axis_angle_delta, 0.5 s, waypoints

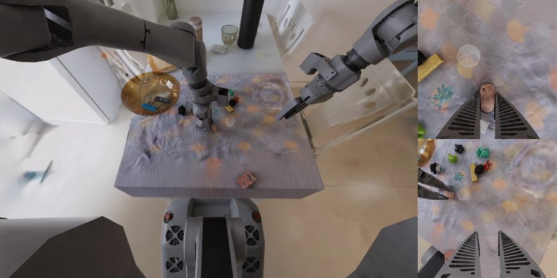R 435 -253 141, 3 34 -94, 40 -86 -31, 43. L 475 16 20, -2 -17 -99, -99 15 0, 29. Base. Head 0 60. Camera 50 26 633, 51 -1 -86, 0 -100 0

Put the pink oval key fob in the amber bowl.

right position: 0.0 0.0 0.0; rotation: 0.44 -0.45 -0.78 0.1; gripper: 4.4
left position: -0.2 0.0 1.8; rotation: 0.44 0.69 -0.57 0.6; gripper: 2.3
base: 0.0 0.0 0.0
